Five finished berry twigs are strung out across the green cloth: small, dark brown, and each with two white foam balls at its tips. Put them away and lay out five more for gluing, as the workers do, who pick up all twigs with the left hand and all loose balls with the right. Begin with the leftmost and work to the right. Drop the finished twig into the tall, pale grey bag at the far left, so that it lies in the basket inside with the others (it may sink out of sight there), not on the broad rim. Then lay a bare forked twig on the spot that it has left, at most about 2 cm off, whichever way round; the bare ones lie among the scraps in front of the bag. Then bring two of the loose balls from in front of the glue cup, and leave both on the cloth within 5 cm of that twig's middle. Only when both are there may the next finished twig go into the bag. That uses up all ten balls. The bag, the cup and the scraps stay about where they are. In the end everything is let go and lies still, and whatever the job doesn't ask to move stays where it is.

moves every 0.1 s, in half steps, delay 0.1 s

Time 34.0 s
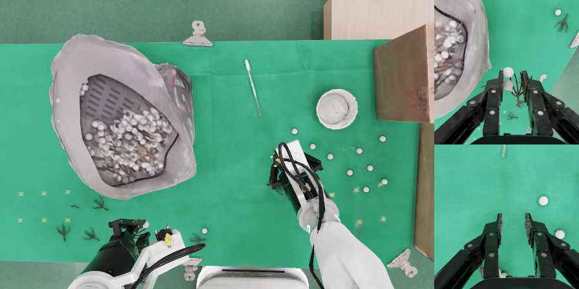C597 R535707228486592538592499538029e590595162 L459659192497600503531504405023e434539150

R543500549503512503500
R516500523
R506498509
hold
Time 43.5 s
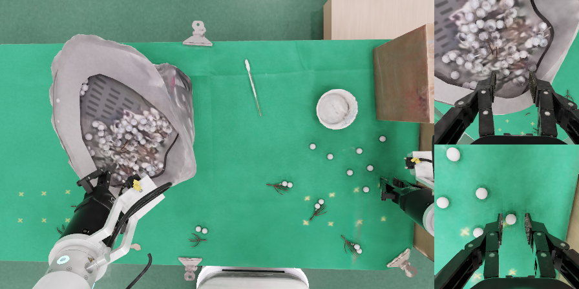C597 R600717206501600508600499502028e619592155 L447659216490596525551526418041e432541148

R495514497498498500478 L462522355469488485500
R496508499498498500478 L457532360473486484500
R494500500500500502486 L454570384481486488500
R494496500500500502495 L462602406485486491500
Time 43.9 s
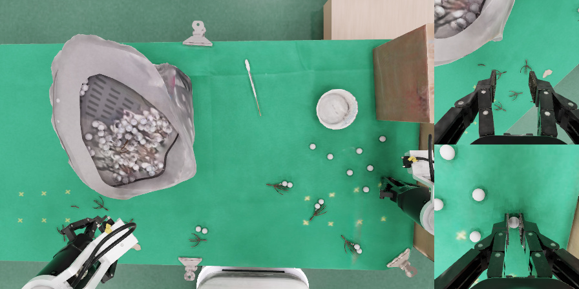C597 R600719206501600507600499503012e618593155 L439665189498600506559506419041e422544139

R498498499500500500495 L475628440493490496500
R501500498500500498495 L484640467498490500500
L495632487500492502500
L498618492499494502500
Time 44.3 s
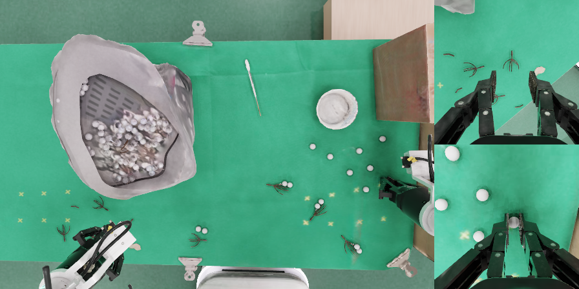C597 R600719206500600508600499502012e618593155 L434691177500600501566501424041e419555136

L500586502
L502562500498500499500
L503530503
L505508503
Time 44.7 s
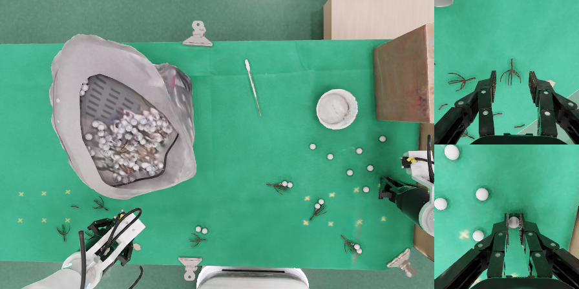C597 R600719206501600508600499503012e618593155 L433707176500600500567500426041e422564140

L505500505
L505500503
L505500503
L503500503
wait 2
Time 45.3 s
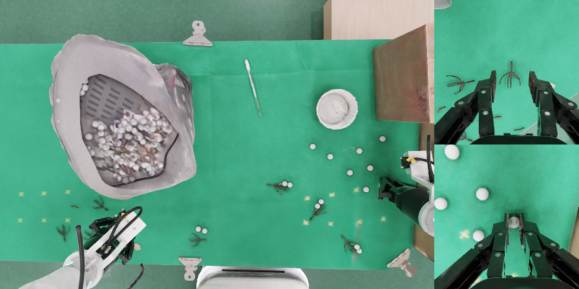C597 R600719206501600508600499503012e618593155 L434707177500600500567500426041e422565141

hold
hold
R500486500 L500522500500498500482
R500474500 L500542500500498500482
R496456501498500500490 L499548496500500500483
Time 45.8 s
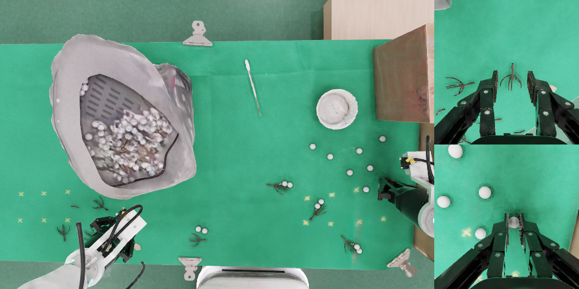C597 R599717206501600507600499503012e618592156 L434710177500600500568500426032e423567141

R493446498494502501490 L500542500500500500492
R480454501 L500530502
R472470503496500501490 L502522501
R477488500 L502512501500500500491
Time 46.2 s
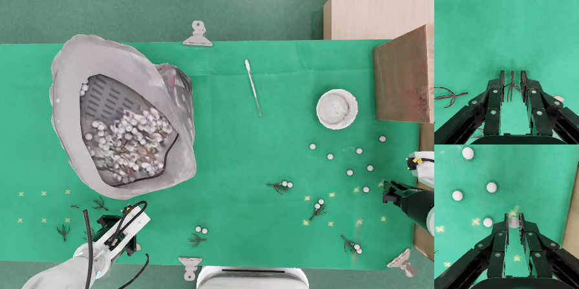C597 R597708205501600505600499502012e618588157 L434717177500600500568500426020e425572143

R490496500 L500506500500500500491
L500502502500500500483
L500500502500500500487
L502488501500500500494
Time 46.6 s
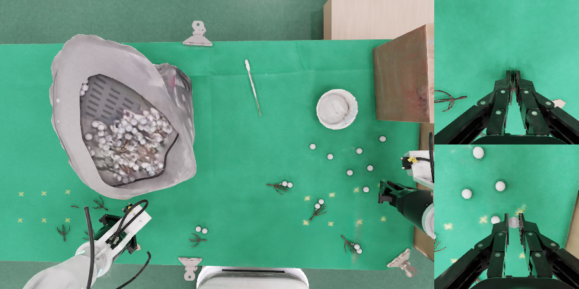C597 R595707206500600504600499503012e616587159 L434719177500600500568500426004e425573143

L500474500
L496456501
L493446498
L494450500
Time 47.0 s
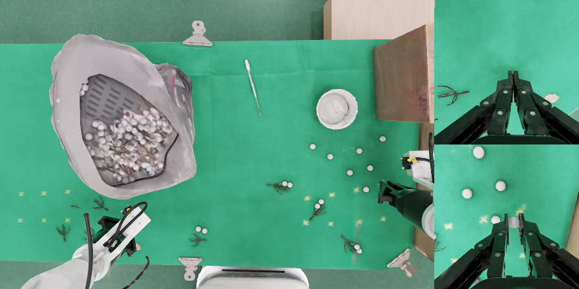C597 R595707205500600504600500503012e616587159 L435712177500600500568500426002e424569142

L493460498
L493480498
L495494497
L495500497
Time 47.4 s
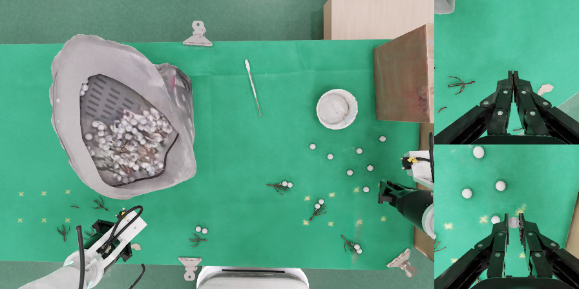C597 R595707205500600504600500503012e616587159 L435706178500600500567500426002e422565141

L495500497
L495500497
L495500497
L496500499
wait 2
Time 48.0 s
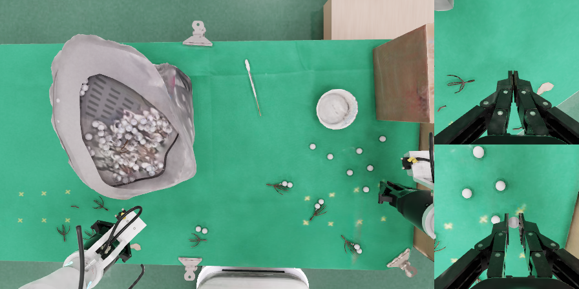C597 R595707205500600504600500503012e616587159 L434706177500600500568500426002e422565141

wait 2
L525496502500506500499
L549492504500512500499
L592488512500528500499
L614488517500538500499
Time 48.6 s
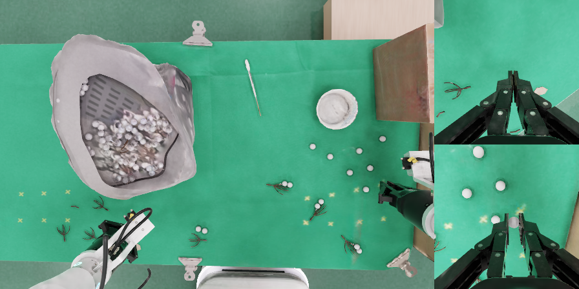C597 R595707205500600504600500503012e616587159 L440705178500600500563500423002e425564144

L639490519498554499499
L645494519496562499499
L653500519498568499499
L656504521501568498499
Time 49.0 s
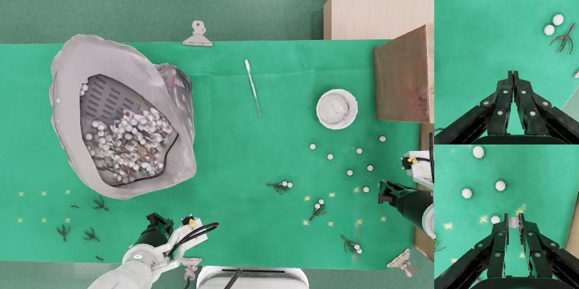C597 R595707205500600504600500503012e616587159 L467704181500600498530498405002e439564156

L651516518504566499499
L650524516504562499499
L627536514502548500499
L606546511500536500499
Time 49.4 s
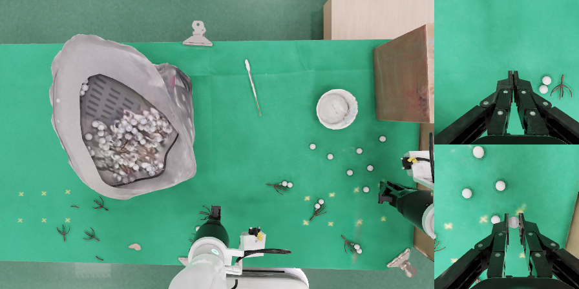C597 R595707205500600504600500503012e616587159 L496707185500600500486500401002e459568166

L565546502498522500499
L545540497500510498499
L518532500
L510524500
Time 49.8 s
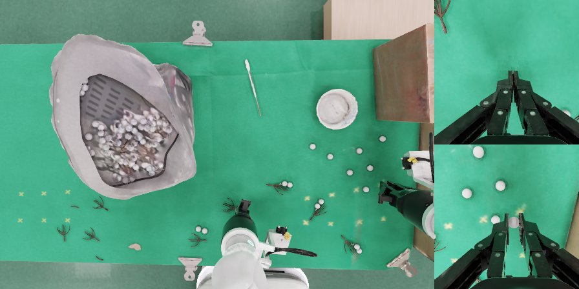C597 R595707205500600504600500503012e616587159 L507715186500600500472500404002e472576168

L504514501500500500525
L504508499500502500525
L504504499500502500520
L504502499500500500506
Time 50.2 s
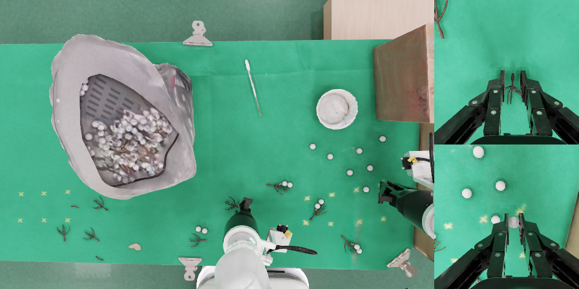C597 R595707205500600504600500503012e616587159 L508718186500600500472500404022e473578167

hold
hold
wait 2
L504486501
L507472502
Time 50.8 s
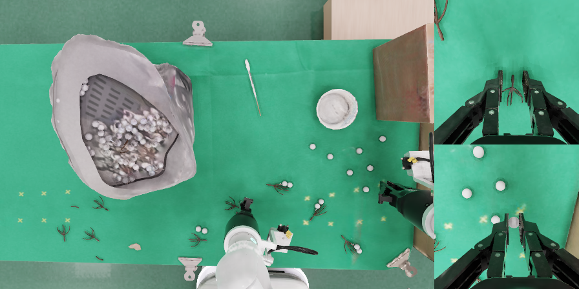C597 R595707205500600504600500503012e616587159 L508718186500600500472500404025e474578167

L526454514501500498507
L547446523503500497507
L581452542507500496514
L603462550509502494511
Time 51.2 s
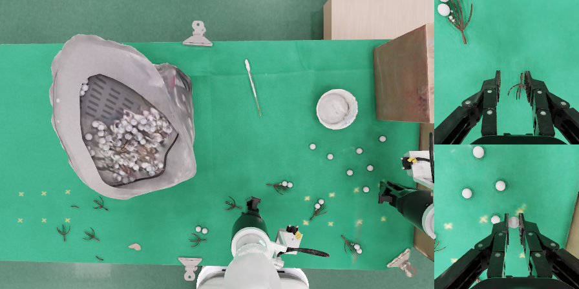C597 R595707205500600504600500503012e616587159 L514709190500600502472502404032e477573169

L605478548509500494508
L591490543507500496500
L567502529
L552506518501500498500
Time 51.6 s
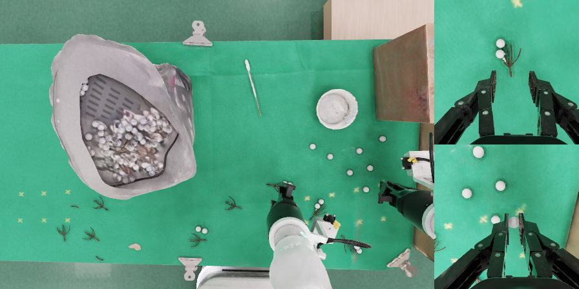C597 R595707205500600504600500503012e616587159 L532706200503600508472509404041e490573168

L526504506
L512500499
L501500498
hold
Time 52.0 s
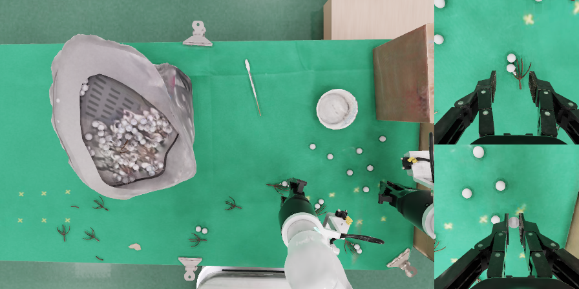C597 R595707205500600504600500503012e616587159 L537706202504600509472510404041e496576167

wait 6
L500522500
L502544501
L502548501
L503542503
L501530504
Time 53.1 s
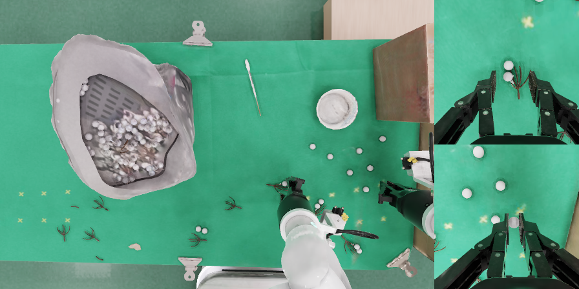C597 R595707205500600504600500503012e616587159 L537714202504600508472509404041e498581165

L502522501
L503510503500500500465
L502504501500500500465
L504498499500500500474
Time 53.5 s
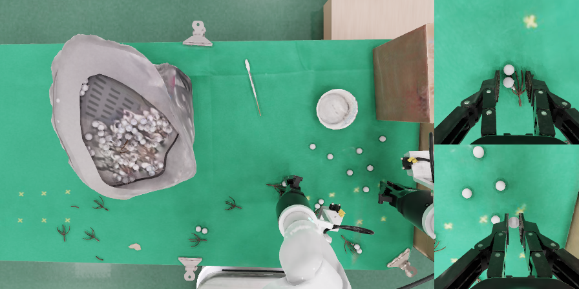C597 R595707205500600504600500503012e616587159 L537718202504600508472509404028e500585163

L502494500500500500483
L500494502502500500483
L499496504502500500483
L495498505
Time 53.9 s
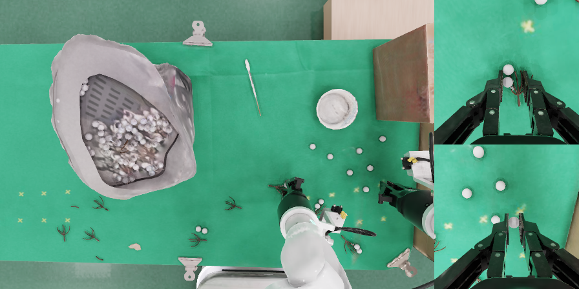C597 R595707205500600504600500503012e616587159 L538717201505600508472509404024e500584164

L496498507
L498498507
L498500507
L499500504
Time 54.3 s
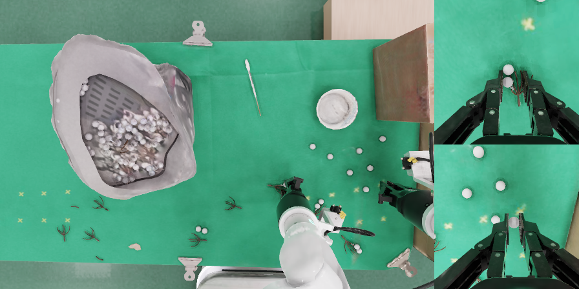C597 R595707205500600504600500503012e616587159 L537717202505600508472509404024e499584164

hold
hold
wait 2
R480496495 L496484499
R458492490500498502490 L494468500
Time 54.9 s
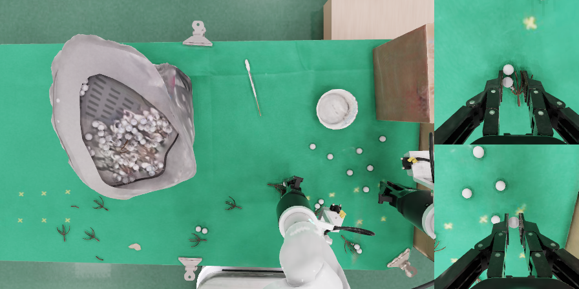C597 R595707205500600504600500502012e616587159 L537716202505600509472510404024e498583164

R423488482501492504490 L473446500
R402486477501490504490 L454434499499500502490
R377486471501486504490 L428422500499504504490
R366488467503484505490 L418416494
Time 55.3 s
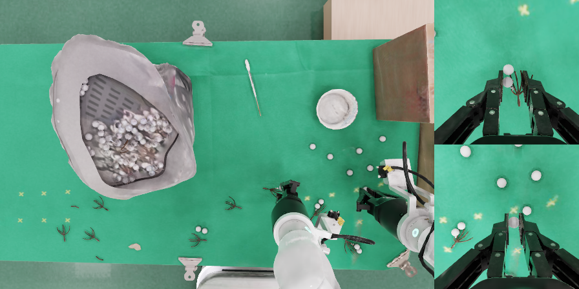C597 R579705201498600504600502505012e613587160 L532706201504600508471509405024e490573168

R357492466504482507490 L403412491499504504490
R361498463501482506490 L393412494497506505490
R361502463501482506490 L390414490497506505490
R356502462504480507490 L388418489497504503490
